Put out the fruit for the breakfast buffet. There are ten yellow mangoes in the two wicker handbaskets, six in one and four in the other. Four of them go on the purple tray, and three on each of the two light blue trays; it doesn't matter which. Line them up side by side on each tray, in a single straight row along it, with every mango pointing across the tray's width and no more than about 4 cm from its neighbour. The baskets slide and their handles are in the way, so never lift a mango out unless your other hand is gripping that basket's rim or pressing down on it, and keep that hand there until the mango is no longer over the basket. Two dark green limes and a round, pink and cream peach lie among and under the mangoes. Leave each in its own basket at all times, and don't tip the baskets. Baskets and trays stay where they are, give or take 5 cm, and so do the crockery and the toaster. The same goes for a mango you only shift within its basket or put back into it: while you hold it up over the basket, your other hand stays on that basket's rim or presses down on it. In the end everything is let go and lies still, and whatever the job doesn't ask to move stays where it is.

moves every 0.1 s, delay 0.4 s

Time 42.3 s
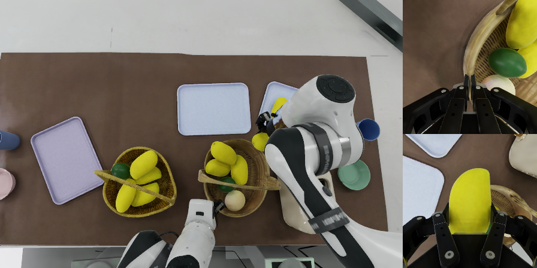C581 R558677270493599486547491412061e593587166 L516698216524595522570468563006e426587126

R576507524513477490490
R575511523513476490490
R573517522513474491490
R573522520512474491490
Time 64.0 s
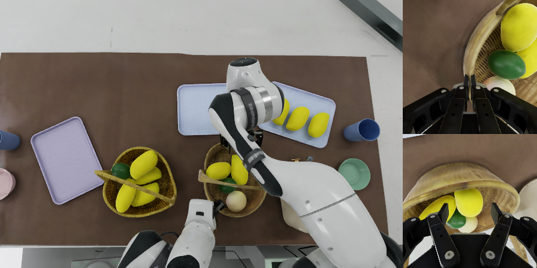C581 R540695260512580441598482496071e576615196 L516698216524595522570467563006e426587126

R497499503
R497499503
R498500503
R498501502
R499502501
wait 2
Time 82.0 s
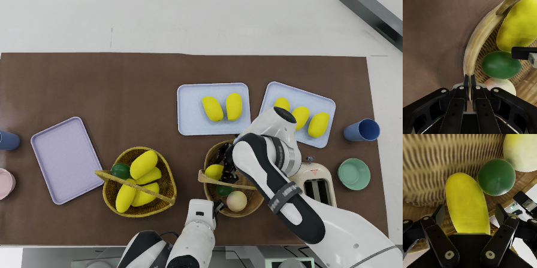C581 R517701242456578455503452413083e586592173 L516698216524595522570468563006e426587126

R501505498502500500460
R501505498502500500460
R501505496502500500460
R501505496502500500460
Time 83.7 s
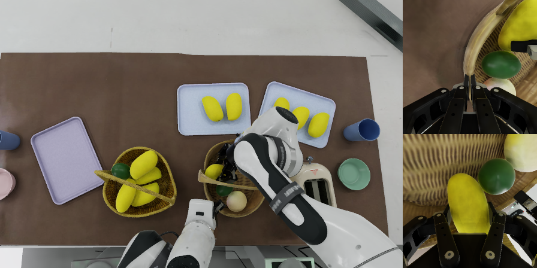C581 R518699243455578457503453412059e586591172 L516698216524595522570468563006e426587126

R497463547529472503490
R489471552529471502490
R480479558529469501490
R473486564529469500490
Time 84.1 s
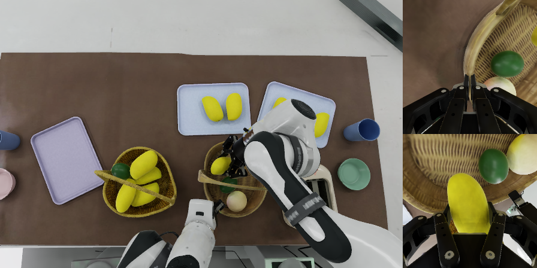C581 R522687250457583465518471406059e589589168 L516698216524595522570468563006e426587126

R467495569529468498490
R465500572528469496490
R465506571528469494490
R466509570527469493490
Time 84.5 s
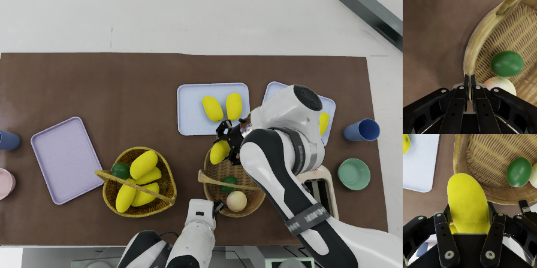C581 R518677263461590480546500411059e587589169 L516698216524595522570468563006e426587126

R468514568527468492490
R470517566526467491490
R472527563524468490490
R473537561523469489490
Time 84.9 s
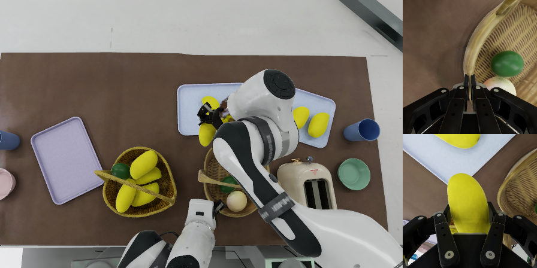C581 R507677281467594495571521433059e581596178 L516698216524595522570468563006e426587126

R481534547517478492490
R489527534511486494490
R497514523507493496490
R503502517505496497490
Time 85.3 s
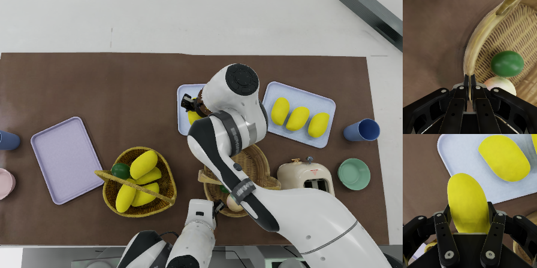C581 R497684297474596508590528466059e574607188 L516698216524595522570467563006e426587126

R505494513505497498490
R506492511504498498490
R506493510504499498490
R506493509503499498490
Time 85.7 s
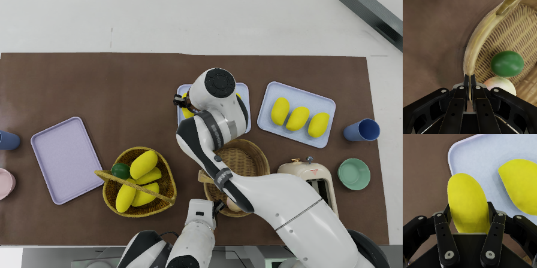C581 R492695304476596513595526482059e569616194 L516698216524595522570467563006e426587126

R506493509503499498490
R507494509503499498490
R506495508503499498490
R505497506
R503499503
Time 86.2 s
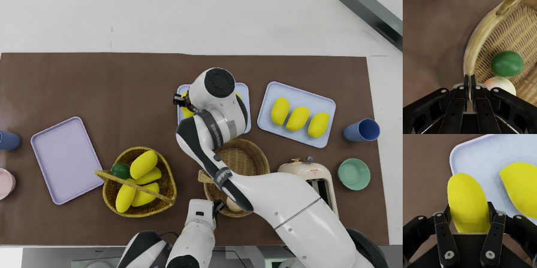C581 R492695305476596514595526483059e568617194 L516698216524595522570467563006e426587126

R502500502
hold
hold
hold
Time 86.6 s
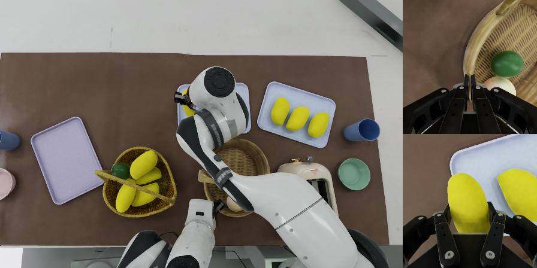C581 R493694307478596516596525485059e569617194 L516698216524595522570467563006e426587126

hold
R500512496500505504490
R501523493500511508490
R501529491499510508490
R503529487497508506490
R502522486496505504490
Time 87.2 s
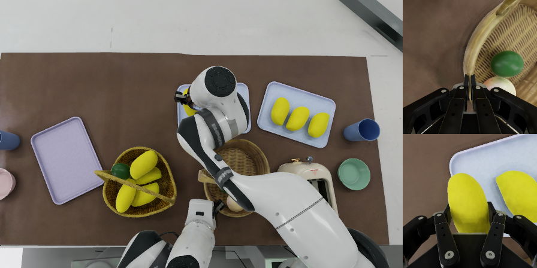C581 R493694308477596517596525485059e569617194 L516698216524595522570467563006e426587126

R500516488497504504490
R498510489497503504490
R498508490497503503490
R498506491497503503490
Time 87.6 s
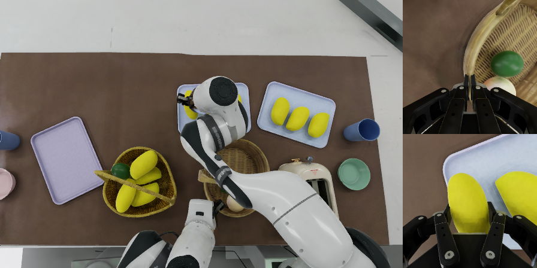C581 R494702308475595521594529480059e569617194 L516698216524595522570467563006e426587126

R497504492497503503490
R497503493497503503514
R497502493497503503511
R497502493498503503511
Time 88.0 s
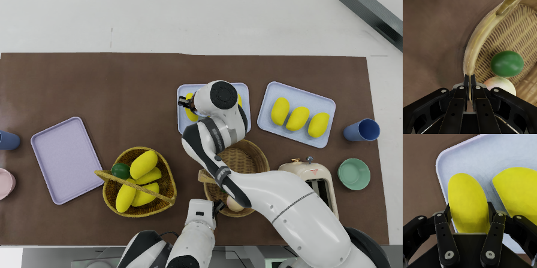C581 R494706307475595520593529479059e569617194 L516698216524595522570467563006e426587126

R497502493498503503507
R497502493497503503500
R498502493497503503500
R499500495498502502500
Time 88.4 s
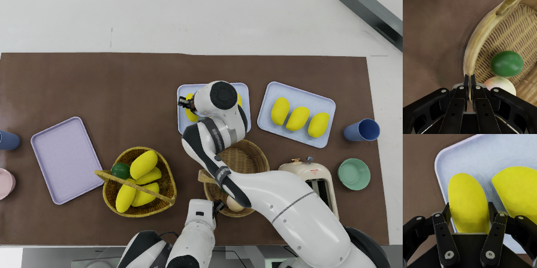C581 R495706307475595520593529479066e569617194 L516698216524595522570467563006e426587126

R501499497
R501498498
R501498498
R501498498
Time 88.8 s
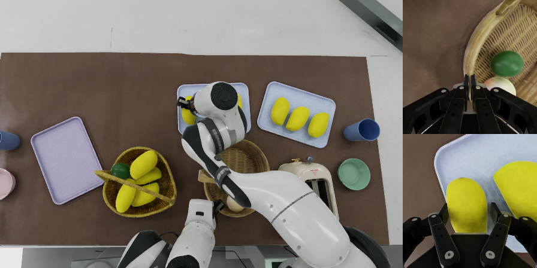C581 R493707306473594519592531477069e569617194 L516698216524595522570467563006e426587126

R504487497
R508477496
R513467495500497499500
R518461492500494497500
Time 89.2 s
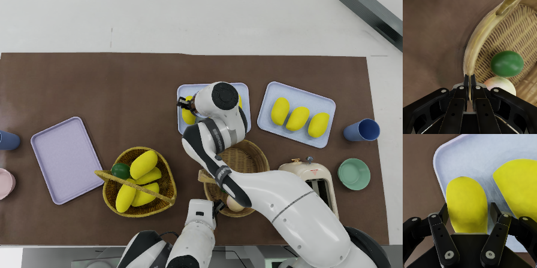C581 R493707306472594519592532476069e570616194 L516698216524595522570467563006e426587126

R528462492499484493507
R537466494499474489507
R547474498499469486506
R553481503499467484500
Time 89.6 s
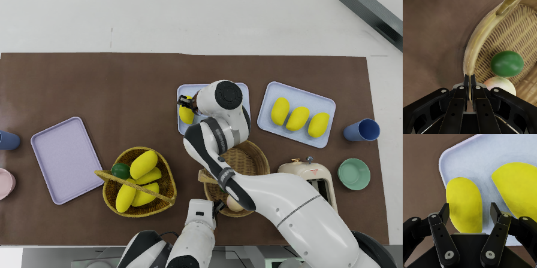C581 R495701306472594520592532476069e571613193 L516698216524595522570467563006e426587126

R546493506498466484500
R536503507497466483500
R521511508498473487500
R509516511499481490500
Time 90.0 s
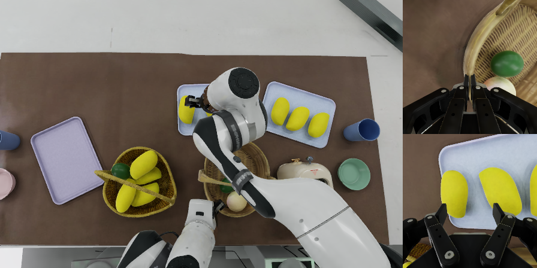C581 R506690303476596513597524497076e575608190 L516698216524595522570467563006e426587126

R503518512499488493500
R502516512500492494500
R502511512500495495500
R503506511500496496500
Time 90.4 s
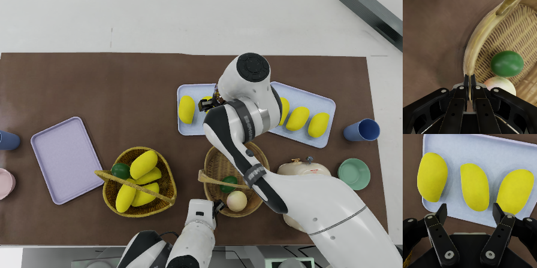C581 R517689302486599505596513526076e578609192 L516698216524595522570467563006e426587126

R503503510501497496500
R503502509501497496500
R503503509501497496500
R503503509500497496500
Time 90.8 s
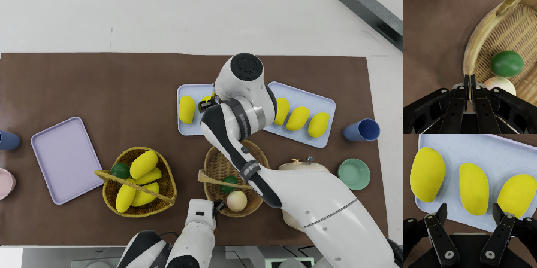C581 R516693303488599503594511531076e577612194 L516698216524595522570467563006e426587126

R501502509501498497500
R499499509
R498496508
R498494504
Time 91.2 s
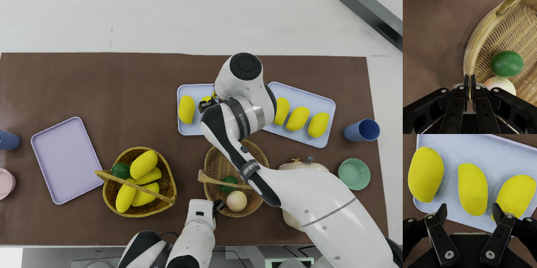C581 R517693303489599503594509532076e577612195 L516698216524595522570467563006e426587126

R499494502
R501496500
R502498499
R502500499
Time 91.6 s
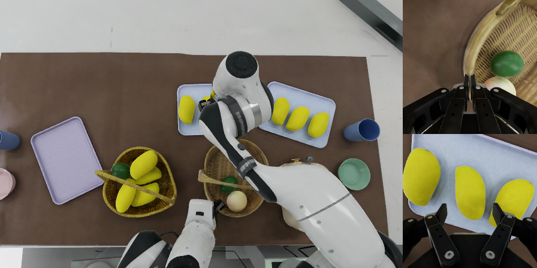C581 R517695305491600503594507534076e576615196 L516698216524595522570467563006e426587126

R502500498
R502500498
R502500498
R501500498
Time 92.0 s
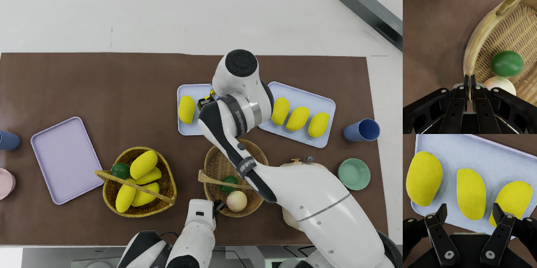C581 R517693306491600504594507534076e575615196 L516698216524595522570467563006e426587126

R501500498
R501500498
R501500498
R501500498
R501500498
R500499498
R500499498
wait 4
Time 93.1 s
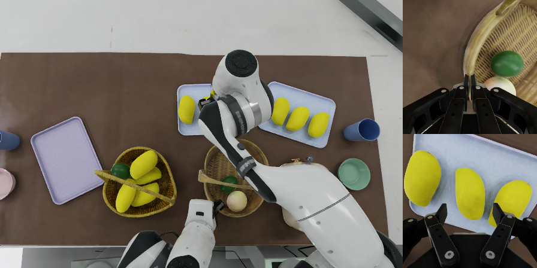C581 R517694305492600504594507534076e575615196 L516698216524595522570467563006e426587126

hold
hold
R499501502
R499505502
